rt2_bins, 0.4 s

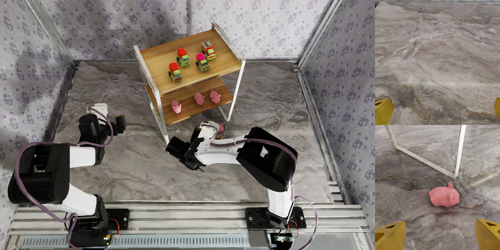R 302 -94 66, 80 -41 -43, -46 -89 -1, 60. L 380 321 69, 89 3 -45, 4 -100 2, 93. Camera -112 -4 852, 50 0 -86, -1 -100 -1

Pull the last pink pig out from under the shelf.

0 128 128 129 128 127 129 88 128 128 128 128 128 128 0
